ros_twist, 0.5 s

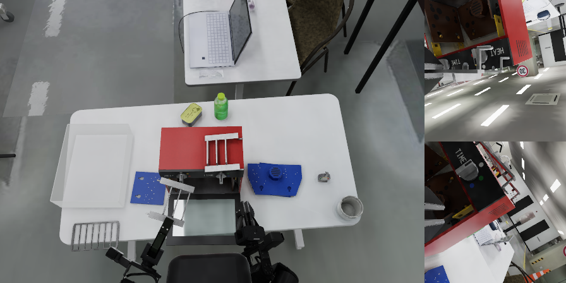R 367 -119 209, 99 11 -8, 6 -85 -52, 12. L 311 124 267, 87 -47 12, -21 -13 97, 4. Camera 49 -25 1329, 45 0 -89, -5 -100 -2

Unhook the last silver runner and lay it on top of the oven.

right_twist: {linear: {x: 0.015, y: 0.012, z: -0.070}, angular: {x: -0.45, y: 0.03, z: -0.07}}
right_gripper: {position: 0.022}
left_twist: {linear: {x: 0.093, y: -0.019, z: 0.099}, angular: {x: -0.02, y: -0.01, z: 0.12}}
left_gripper: {position: 0.000}
